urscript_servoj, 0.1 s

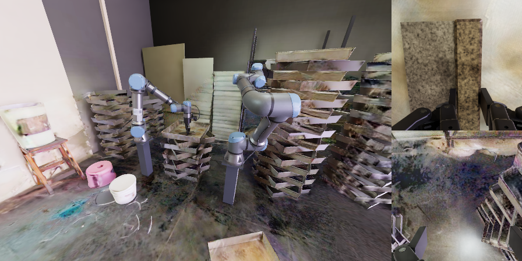R joints -72 -54 -111 -77 82 15, 374 -531 875, 49 1 -87, 1 -100 -1, 88. L joints -142 -98 -120 -52 91 -2, 185 28 530, 0 0 -100, -78 -63 -1, 28. Camera -984 -559 1108, 85 36 -39, 39 -92 0
servoj([-1.2522, -0.9396, -1.9405, -1.3443, 1.4286, 0.2614]) # right
rq_move(0) # right
servoj([-2.4748, -1.7078, -2.0960, -0.9074, 1.5795, -0.0294]) # left
rq_move(173) # left

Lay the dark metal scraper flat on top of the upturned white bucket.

servoj([-2.4773, -1.6561, -2.0521, -0.9989, 1.5793, -0.0286]) # left
rq_move(255) # left
